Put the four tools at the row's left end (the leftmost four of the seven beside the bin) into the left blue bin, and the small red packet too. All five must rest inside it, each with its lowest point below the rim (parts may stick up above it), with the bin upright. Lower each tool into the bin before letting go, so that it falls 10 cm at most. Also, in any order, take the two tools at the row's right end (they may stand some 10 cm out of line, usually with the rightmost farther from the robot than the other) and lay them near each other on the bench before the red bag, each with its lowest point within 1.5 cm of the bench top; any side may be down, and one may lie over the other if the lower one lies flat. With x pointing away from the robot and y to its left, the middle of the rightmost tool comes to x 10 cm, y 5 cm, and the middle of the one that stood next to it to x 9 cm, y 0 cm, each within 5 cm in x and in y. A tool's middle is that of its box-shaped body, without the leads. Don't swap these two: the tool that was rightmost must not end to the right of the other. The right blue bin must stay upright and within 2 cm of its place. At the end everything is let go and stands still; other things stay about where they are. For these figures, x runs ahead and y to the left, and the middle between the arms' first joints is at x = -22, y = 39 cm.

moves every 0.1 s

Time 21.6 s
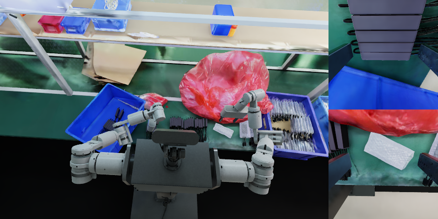C560 R617786391499600504600501495094e645749343 L473812388479598501494500400093e431752361

L498509500
L498505500e502507494
Le504505494
hold
hold
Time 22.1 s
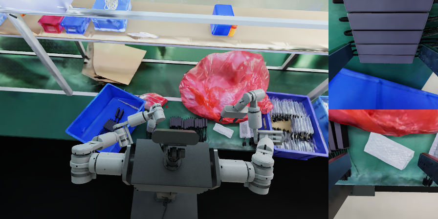C560 R617786391499600504600501495094e645749343 L472814389479598501495500400093e431754359

hold
L501500500500500500466
L501500500500500500466
L500500500500500500477
L500500500500500500486
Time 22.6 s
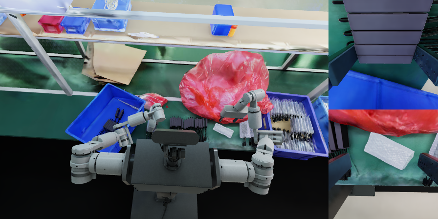C560 R617786391499600504600501495094e645749343 L472814388479598501494500400075e432754359

L500500500500500500486
L500500500500500500486
L500490500
L500480500
L500462500
L500448500500501500490
L501443502500504500490
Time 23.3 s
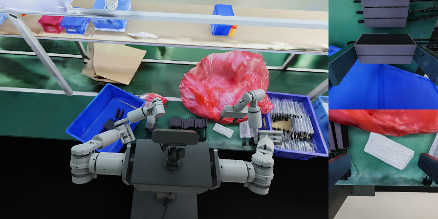C560 R617786391499600504600501495094e645749343 L472795388479598501493499400075e434746363

L501442503500505500490
L500441503500506500490e500457523
L498441504501506500490e495451524
L480451512501506500490
L467462517500507500490
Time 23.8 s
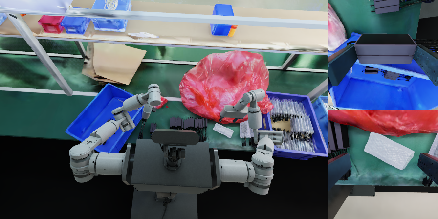C560 R617786391499600504600501495094e645749343 L467766392480598504481500402075e431727373

L455479522500506500490e454477517
L449494525500505500490e440482515
L445499526500504500490
L446499525501504500490
L447505525501505500490
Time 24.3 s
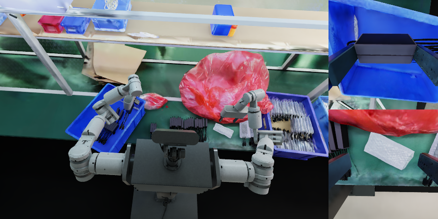C560 R617786391499600504600501495094e645749343 L443763404480598505471499404075e408721378

L448511524500505500490e450496495
L461530518e460509491
L475547512500501500490
L487555504
L496557500
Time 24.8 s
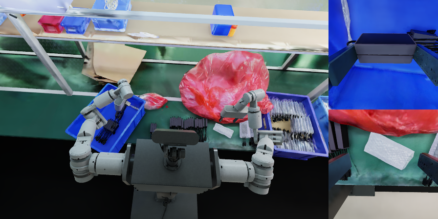C560 R617786391499600504600501495094e645749343 L425784413481598507466500406075e389730372

L499557499
L499554499e505538483
L500542499e508534485
L501532498
L500523499
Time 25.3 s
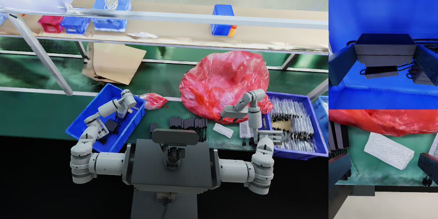C560 R617786391499600504600501495094e645749343 L425807413481598507466500406075e390744366

L500517500
L500509500e505510495
Le505508496
hold
hold
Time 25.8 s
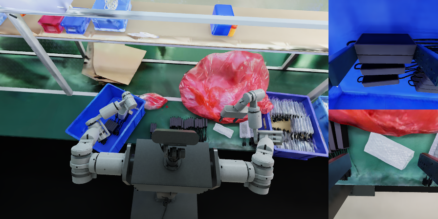C560 R617786391499600504600501495094e645749343 L425811412481598507466500406075e391748364

hold
L500500500500500500516
L500499500500500500516
L500500500500500500509
hold
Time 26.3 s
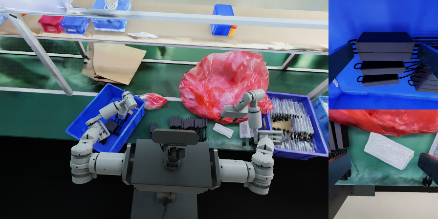C560 R617786391499600504600501495094e645749343 L425811412481598507466500406090e391747365

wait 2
L500489500
L500478500
L500460501
L500447500
L500441501e506474515
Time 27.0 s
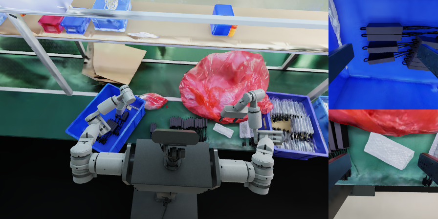C560 R617786391499600504600501495094e645749343 L424791412480598506466499406090e393739369

L501441501
L508447506501496499500
L515453512501492498500
L522471517502482495500e517469513
L526486521504472493500e517478509
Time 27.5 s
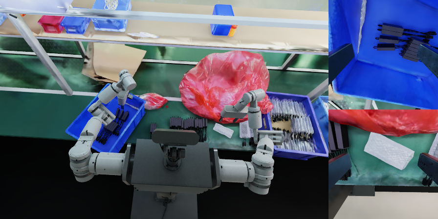C560 R617786391499600504600501495094e645749343 L432769418484599505488503401090e401724376

L530495524504469492500
L534500527504469492500
L534501527504470492500
L534500527504470492500
L534501527504470492500
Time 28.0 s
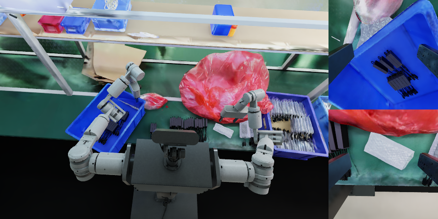C560 R617786391499600504600501495094e645749343 L449769433496600507548508412090e416717378

L535500528504470492500
L533500526504472492500
L530500523504474493500
L521500517502482495500
L514499511501489497500
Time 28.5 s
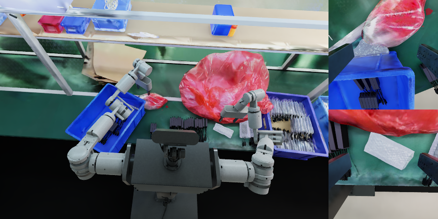C560 R617786391499600504600501495094e645749343 L464770444504599512582504443090e429708378

L507499505501494499500
L502499501
hold
hold
hold
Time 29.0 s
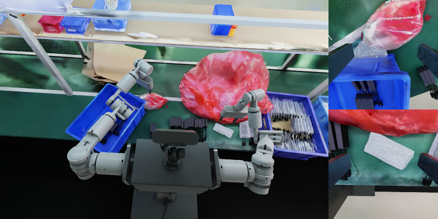C560 R617786391499600504600501495094e645749343 L465769445504599513584504446090e430708377

L507508506503501498460
L514515511506502497460
L524528518510504496460
L534537526514506494460
L536541527515506493460
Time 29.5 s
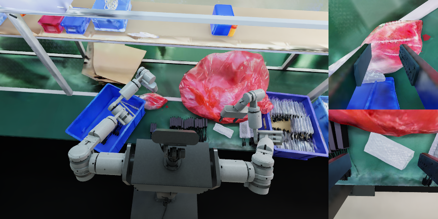C560 R617786391499600504600501495094e645749343 L478782455514594531581507441032e430721375

L536542527516506493462e496534492
L535541526515506493475e498527492
L533539525514505493488
L524532517511504495500
L514527509508503497500
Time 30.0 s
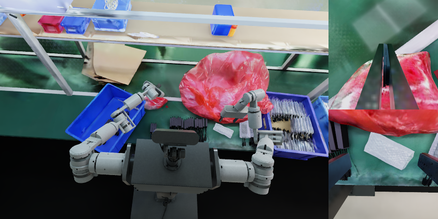C560 R617786391499600504600501495094e645749343 L493802467528581552576514437000e431735370

L507525505506501497500
L504524501505500497500e492515495
L501523499505500498500e490516495
L498523498505500499500
L499514491498501502500
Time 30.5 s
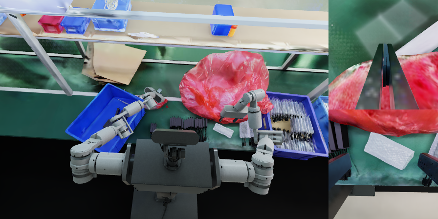C560 R617786391499600504600501495094e645749343 L495813467531575558576517438000e429743367

L498505483492502505500
L498501482491501505500
L498501481491502506500
L499500481492502505500
L499500482493502505500
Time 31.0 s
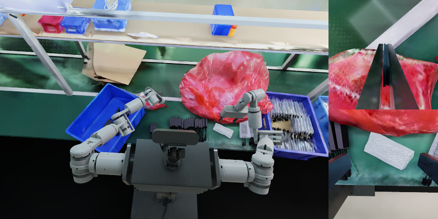C560 R617786391499600504600501495094e645749343 L494814458524586545572514432000e432737369

L498500481493502505500
L498500481493502505500
L499498484494502504500
L499495486494502504500
L499488492496501503500
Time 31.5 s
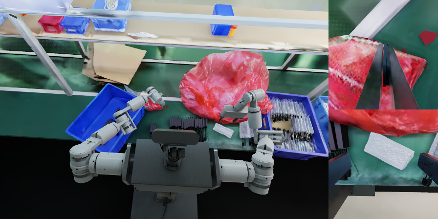C560 R617786391499600504600501495094e645749343 L493814449518592534568513428000e435733370

L501480498
L489468504498500502500
L478458507496500503500
L466466511497500502500
L458478513497500502500
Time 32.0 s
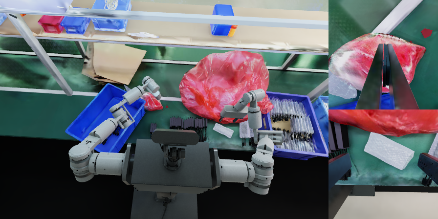C560 R617786391499600504600501495094e645749343 L482796452515595528567511427000e431723375

L467487510498499502500
L480491506
L490497502
L497500501e501494501
Le502494501
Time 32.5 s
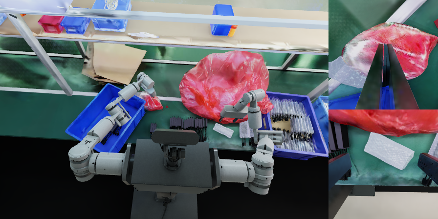C560 R617786391499600504600501495094e645749343 L475793454513595527568511427000e426721376

Le504496500
Le504497500
Le504496500
L492503506500496500500e499499500
L484507511501492499500e494503500
L475510517503488498500
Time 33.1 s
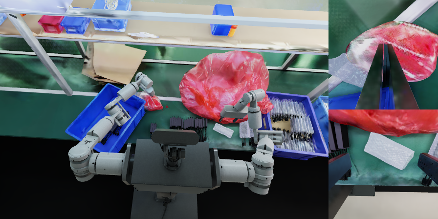C560 R617786391499600504600501495094e645749343 L470795458512595529574511434000e425721377

L466514522504485497500
L466516521504484497500
L469517520503484497500
L479518514503491498500
L488519507503496499500
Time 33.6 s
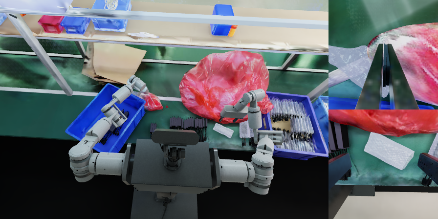C560 R617786391499600504600501495094e645749343 L455803467508592538588511454000e418726376

L494521503502498499500
L498522501502500499500
L503520498501501499500
L506518495500502499500
L513509491499503500500
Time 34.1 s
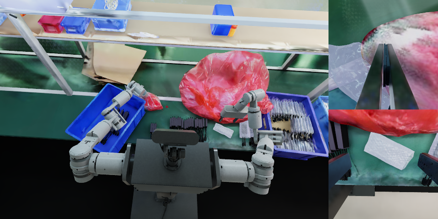C560 R617786391499600504600501495094e645749343 L455814467510591540588511454000e418732374

L519502487498504500500
L522500486497505500500
L520500486496505500500
L521500487497506501500
L521500487498507502500
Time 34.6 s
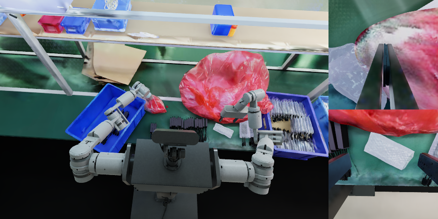C560 R617786391499600504600501495094e645749343 L466814460512593534583509445000e423732374

L522500487499507502500
L521500487499508502500
L519499487498508502500
L518498488498507502500
L511491493499504501500
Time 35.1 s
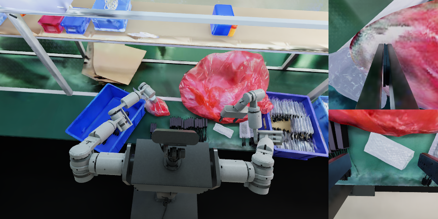C560 R617786391499600504600501495094e645749343 L476813453513594530574511434000e428730373

L503485498499502501500
L508472496499507504500
L513459494500513506500
L525463488500516504500
L532472483499516503500
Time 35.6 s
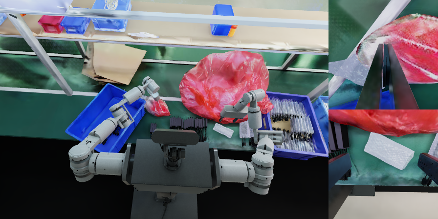C560 R617786391499600504600501495094e645749343 L484797449512596526558514420000e432722375

L525482487500512502500
L517489492500507501500
L507496496500503501500
L502499499
hold
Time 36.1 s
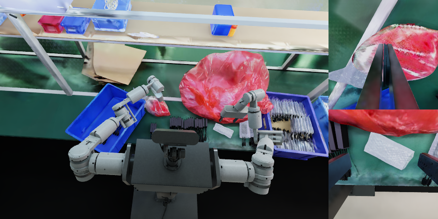C560 R617786391499600504600501495094e645749343 L491793446513596525550515414000e436719374

hold
hold
L508504502502501498500
L516508504505501497500
L530516508509502495500
L542523511512504492500
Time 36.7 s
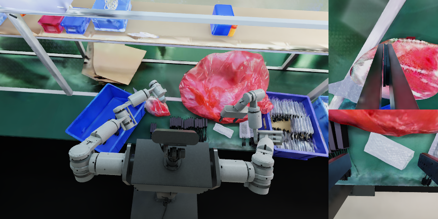C560 R617786391499600504600501495094e645749343 L498797448518593533549520415000e437724373

L538524508511504492500
L530522506510503494500
L519521504507502495500
L510520501504501496500e502521489
L505520501503500496500e500521489
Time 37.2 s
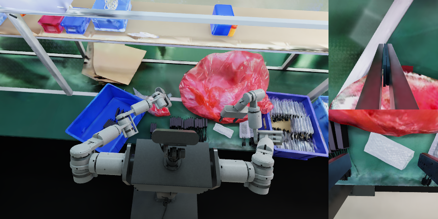C560 R617786391499600504600501495094e645749343 L513810451531583546548528417000e439737367

L502522500502501497500
L499521499502501497500
L498520498503500497500
L493513496500500501500
L490505495496500505500
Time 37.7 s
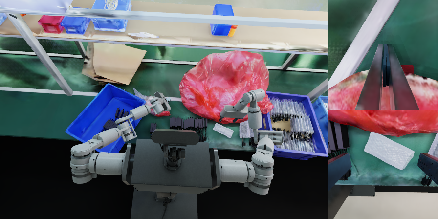C560 R617786391499600504600501495094e645749343 L511819450533582547548528417000e437744364

L490501496496499505500
L490500495497499504500
L495500497498500502500
hold
hold
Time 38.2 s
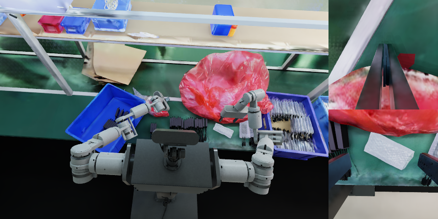C560 R617786391499600504600501495094e645749343 L508819449529585544547527416000e437742365

hold
L499500500
L498500499499500501500
L498500499
L498500499
L497500499499500501500
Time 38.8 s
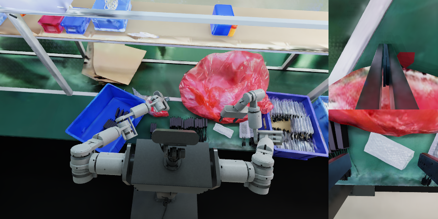C560 R617786391499600504600501495094e645749343 L507819448528586543547527416000e437741365

L497500499
hold
L498500499
L497500499499500501500
L497501499e504499499
